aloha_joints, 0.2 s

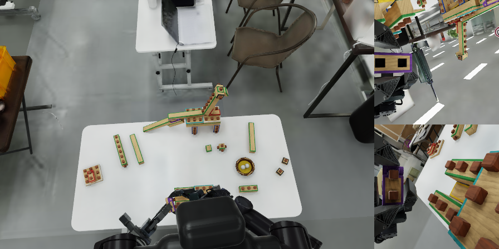R joints 1 -30 46 -113 -153 -2 -44, 240 105 200, 4 85 -53, -89 -21 -40, 63. L joints 3 43 -70 -75 110 -25 -74, 237 118 195, 62 -74 28, -41 1 91, 47. Camera 7 38 1464, 45 -2 -89, -7 -100 -1
[0.051, 0.757, -1.214, -1.308, 1.924, -0.440, -1.291, 0.46, 0.016, -0.521, 0.797, -1.965, -2.677, -0.037, -0.775, 0.61]

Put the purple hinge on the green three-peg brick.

[0.075, 0.766, -1.211, -1.255, 1.949, -0.433, -1.370, 0.46, -0.031, -0.511, 0.778, -1.940, -2.713, -0.033, -0.808, 0.21]
